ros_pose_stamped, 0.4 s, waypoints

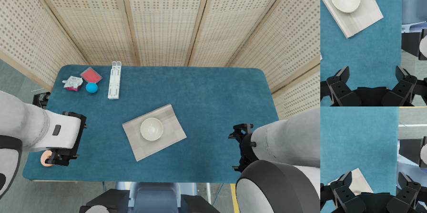R 325 -249 306, -2 0 -100, -100 -1 2, 85. L 325 254 308, 0 0 -100, -100 0 0, 85. Camera 285 -9 759, 37 2 -93, 7 -100 1
right_pose: {position: {x: 0.3252, y: -0.2490, z: 0.3062}, orientation: {x: 0.709, y: -0.705, z: -0.007, w: 0.007}}
right_gripper: {position: 0.0849}
left_pose: {position: {x: 0.3254, y: 0.2536, z: 0.3077}, orientation: {x: 0.707, y: -0.707, z: 0.000, w: 0.002}}
left_gripper: {position: 0.0849}

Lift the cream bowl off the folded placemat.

left_pose: {position: {x: 0.3474, y: 0.2250, z: 0.2877}, orientation: {x: 0.707, y: -0.707, z: 0.000, w: 0.002}}
left_gripper: {position: 0.0780}
